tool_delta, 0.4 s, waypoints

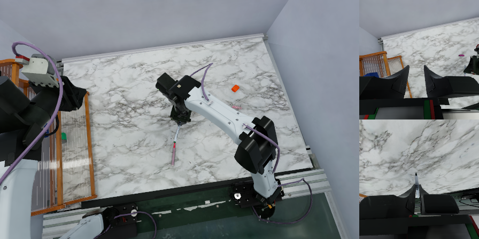R -1 682 179, 0 100 3, 97 0 -25, 11. L -330 479 232, 9 48 87, 99 -1 -10, 42. Camera 766, 0 96 27, 100 0 0

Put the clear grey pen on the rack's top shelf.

R487497484499499486489 L483542491500506500499
